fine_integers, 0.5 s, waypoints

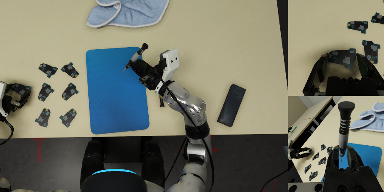R 380 -41 166, 69 67 -28, 51 -72 -48, 14. L 329 332 26, 73 -28 -62, -35 -94 1, 58. Camera 154 -1 855, 18 -9 -98, -2 -100 9
37964,-4078,16584,-20484,-2612,-12329,1372,32869,33209,2584,26537,-4708,12738,5832

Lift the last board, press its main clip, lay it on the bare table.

37963,-4080,16579,-20500,-2599,-12328,0,32067,33765,779,26910,-4650,12223,4341
